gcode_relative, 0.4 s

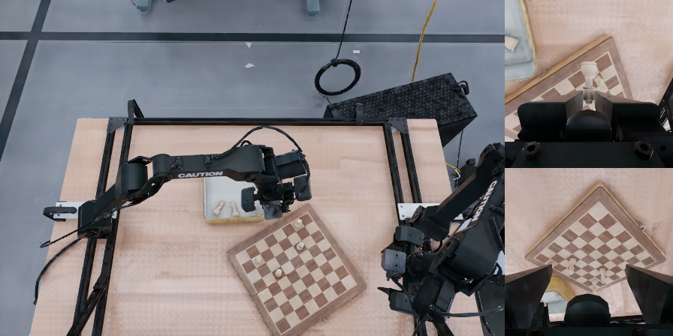R -138 -289 202, 9 37 -93, -98 22 0, 79. L 39 -66 131, -18 -37 -91, 8 -93 36, 13. Camera -246 17 1069, 39 0 -92, 0 -100 0

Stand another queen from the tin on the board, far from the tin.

T1 G91 G1 X0.0 Y0.0 Z0.0 A0.0 B0.0 C0.0 S79.4
T2 G91 G1 X-39.1 Y-40.1 Z-6.7 A-1.9 B12.2 C8.6 S0.0
